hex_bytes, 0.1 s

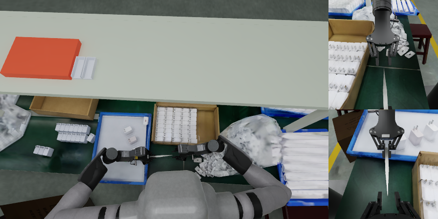R 42 1121 182, -78 62 -6, -7 1 100, 24. L -77 1138 172, 81 58 7, 8 0 -100, 7. Camera 1228, -1 93 38, 100 1 0

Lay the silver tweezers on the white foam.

7477DE77B7ED73B8188EE75880A6F58568157CEFFF
